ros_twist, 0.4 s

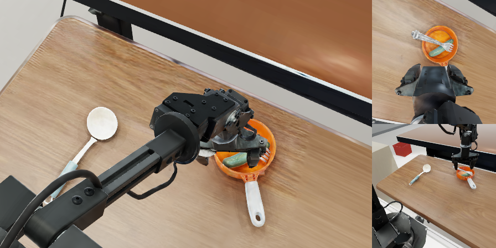R 339 -87 86, 16 -7 -98, 32 -94 12, 52. Camera 10 -175 804, 43 19 -88, 41 -91 0

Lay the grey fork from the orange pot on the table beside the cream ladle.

twist: {linear: {x: 0.027, y: 0.025, z: 0.003}, angular: {x: -0.04, y: 0.07, z: 0.65}}
gripper: {position: 0.052}
